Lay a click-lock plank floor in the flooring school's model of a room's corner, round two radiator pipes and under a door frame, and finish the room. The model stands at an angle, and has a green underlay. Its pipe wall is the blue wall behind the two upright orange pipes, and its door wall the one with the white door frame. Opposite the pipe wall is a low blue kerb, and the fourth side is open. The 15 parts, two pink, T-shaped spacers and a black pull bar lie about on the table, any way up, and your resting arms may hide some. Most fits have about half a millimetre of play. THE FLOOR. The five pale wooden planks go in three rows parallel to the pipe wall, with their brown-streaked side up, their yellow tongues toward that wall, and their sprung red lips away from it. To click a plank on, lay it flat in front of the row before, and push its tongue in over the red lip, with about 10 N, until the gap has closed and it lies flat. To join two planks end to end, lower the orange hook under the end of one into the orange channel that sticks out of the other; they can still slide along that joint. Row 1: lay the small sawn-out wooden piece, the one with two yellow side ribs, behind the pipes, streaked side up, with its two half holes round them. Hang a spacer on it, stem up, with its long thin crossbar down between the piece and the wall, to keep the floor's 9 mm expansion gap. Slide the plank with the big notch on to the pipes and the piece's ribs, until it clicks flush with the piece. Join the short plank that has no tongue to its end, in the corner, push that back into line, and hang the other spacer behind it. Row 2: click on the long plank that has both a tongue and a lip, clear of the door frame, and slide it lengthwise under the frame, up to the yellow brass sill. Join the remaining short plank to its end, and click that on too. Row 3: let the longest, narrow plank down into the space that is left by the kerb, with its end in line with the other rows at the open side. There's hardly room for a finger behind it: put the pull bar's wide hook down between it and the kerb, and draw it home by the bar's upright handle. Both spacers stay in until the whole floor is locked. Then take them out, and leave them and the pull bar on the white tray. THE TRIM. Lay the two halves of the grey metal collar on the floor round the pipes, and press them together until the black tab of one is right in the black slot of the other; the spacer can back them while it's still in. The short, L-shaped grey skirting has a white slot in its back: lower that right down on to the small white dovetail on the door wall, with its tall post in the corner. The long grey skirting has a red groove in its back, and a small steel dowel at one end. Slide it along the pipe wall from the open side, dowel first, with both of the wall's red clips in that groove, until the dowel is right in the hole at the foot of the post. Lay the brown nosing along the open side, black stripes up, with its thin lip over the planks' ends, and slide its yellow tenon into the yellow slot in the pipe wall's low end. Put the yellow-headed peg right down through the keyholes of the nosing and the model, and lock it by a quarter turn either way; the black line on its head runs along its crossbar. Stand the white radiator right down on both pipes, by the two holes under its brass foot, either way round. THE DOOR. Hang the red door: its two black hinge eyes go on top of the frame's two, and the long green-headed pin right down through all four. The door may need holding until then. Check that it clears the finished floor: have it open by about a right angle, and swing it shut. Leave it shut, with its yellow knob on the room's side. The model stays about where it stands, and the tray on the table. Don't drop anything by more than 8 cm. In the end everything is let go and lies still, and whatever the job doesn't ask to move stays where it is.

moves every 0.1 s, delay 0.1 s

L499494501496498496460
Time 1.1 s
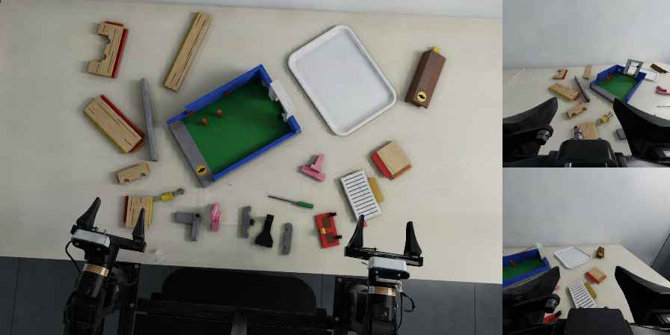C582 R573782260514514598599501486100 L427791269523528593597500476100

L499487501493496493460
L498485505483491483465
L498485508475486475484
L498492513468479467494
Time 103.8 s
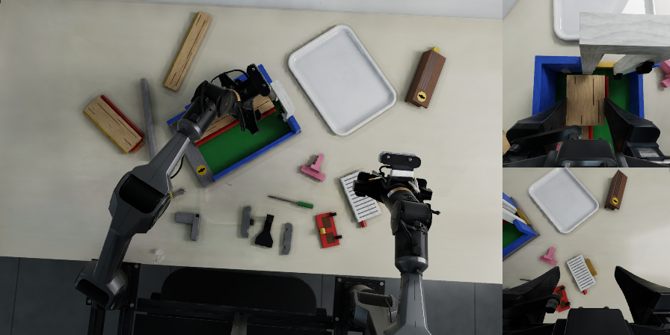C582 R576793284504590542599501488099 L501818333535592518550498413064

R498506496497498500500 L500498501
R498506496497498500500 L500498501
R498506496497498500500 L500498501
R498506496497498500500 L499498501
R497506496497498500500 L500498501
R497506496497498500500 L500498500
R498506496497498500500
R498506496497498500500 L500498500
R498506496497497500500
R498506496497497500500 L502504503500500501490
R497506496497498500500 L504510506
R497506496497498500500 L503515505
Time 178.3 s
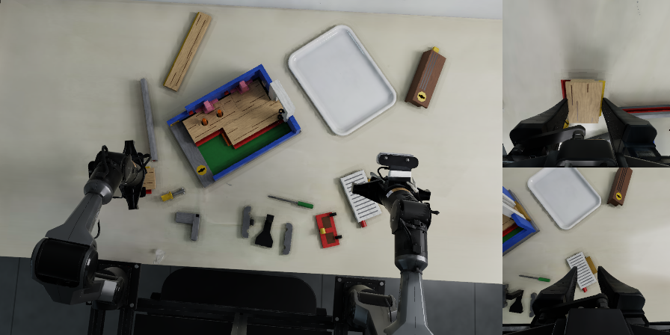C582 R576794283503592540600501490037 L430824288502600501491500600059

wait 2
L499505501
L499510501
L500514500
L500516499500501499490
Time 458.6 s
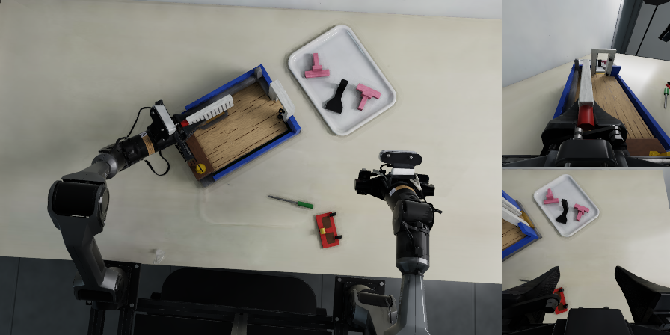C582 R577790286504589546600499492099 L471811324584528547549499413014

hold
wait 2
R494495498499499500472 L500500500500500501515
R487490495498498501472 L500500500500500500515
R471498485494494502486 L500500500500500500511
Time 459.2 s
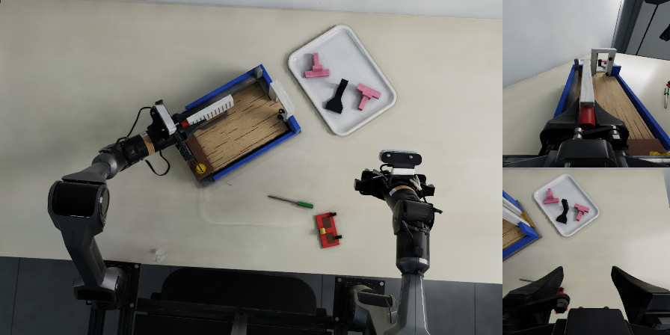C582 R575789286503589545600500493074 L471810324584528547549499413027

R458508474490491503500 L499503498
R452524462487489502500 L494497495
R452537453484488501500 L489490492
R459545448484489499500 L485482491500500501500
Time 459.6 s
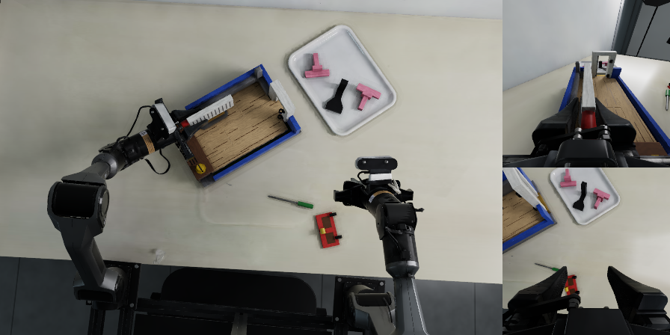C582 R560795276495594533600503505073 L471807325584526548550501413027

R466547448485489497500 L481480490500500501500
R477545453488491496500 L480472499504498502500
R485542460492492496500 L480464508509496503500
R491537470495494497500 L473453519514490505500
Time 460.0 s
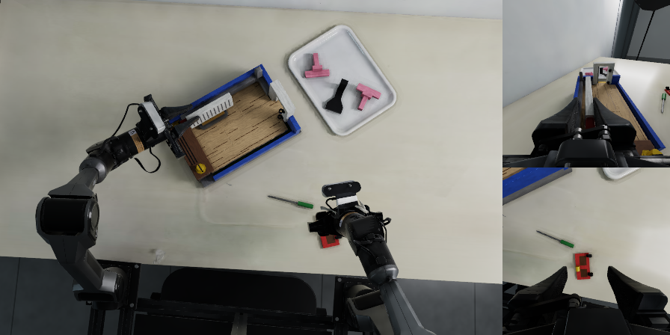C582 R551808262495598517599503516073 L466797325583523550550506414028

R495533477496495497500 L465444529517485506500
R498526486497497498500 L458443532516479508500
R501520491 L453445533515476510500
R501512496 L444450530511470510500
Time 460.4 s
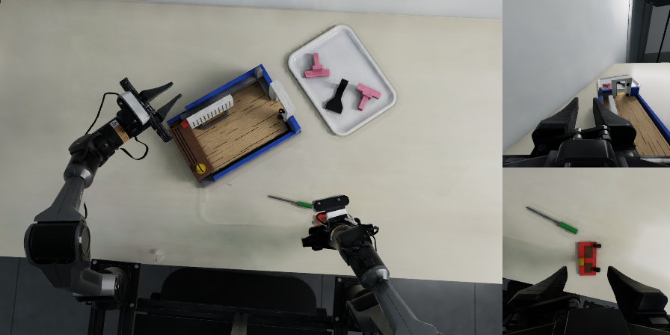C582 R549818254496599512598501520073 L455773335571513569564529429028

R501507497 L437453528508467510500
R501504497 L428462520501461508500
R502504497 L420469514497457507500
R502504497 L417490497486455503500
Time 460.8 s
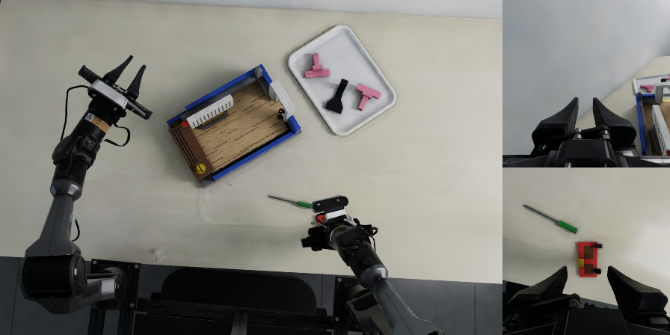C582 R548819254496599512598501520073 L435756342538511592583541461028

R502504497 L418507484479455500500
R502504497 L433532465469460495500
R502504496 L448550452462466492500
R501503497 L472563441458476489500
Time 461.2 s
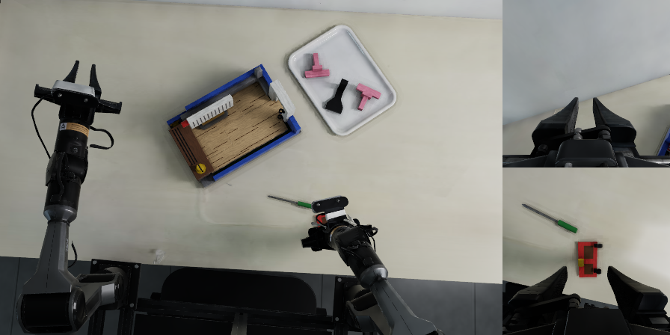C582 R549820254496599512598501520073 L414756336498531595594534491028

R501501498 L489570435457484488500
L507568433458492487500
L516566432460497487500
L521558437465500488500
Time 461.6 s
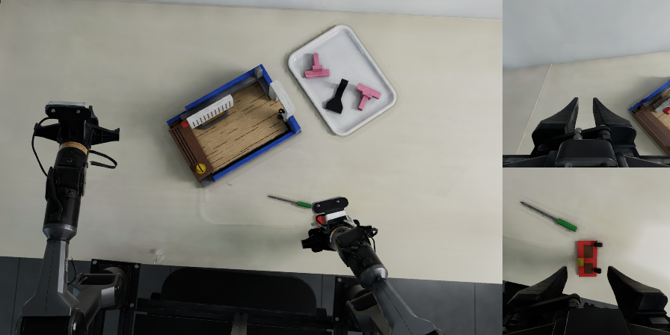C582 R549820254496599512598501520073 L412776314491572569599515497028

L522552442469502489500
L519543452475502492500
L515538459479503494500
L509531469485502497500
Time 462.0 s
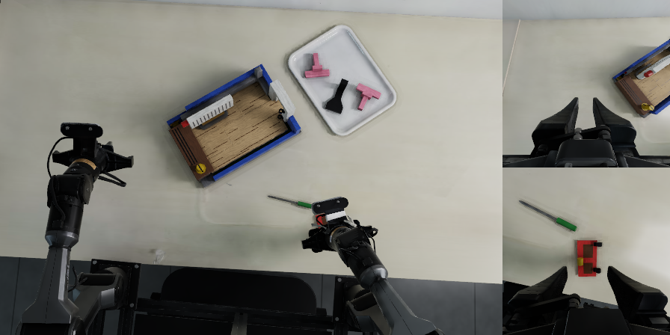C582 R549820254497599512598501521073 L418787301501586550600503493028

L505526477489502498500
L501519484492501500500
L499513488494501501500
L498511490495500501500
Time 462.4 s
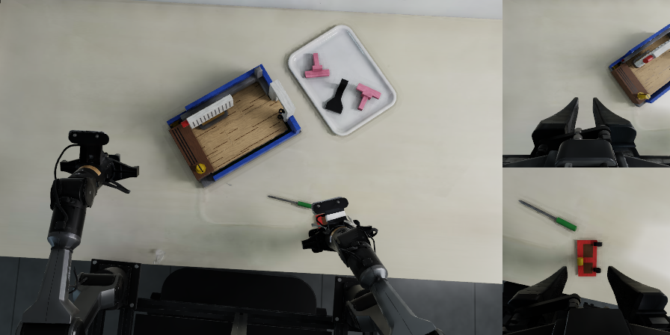C582 R549820253497599512598501521073 L420792296505590544600499492028

L498510491495500501500
L498510491495500501500
L498510491495501501500
L498510491495501501500
L498510491495500501500
L497510491495500501500
L497510491495500501500
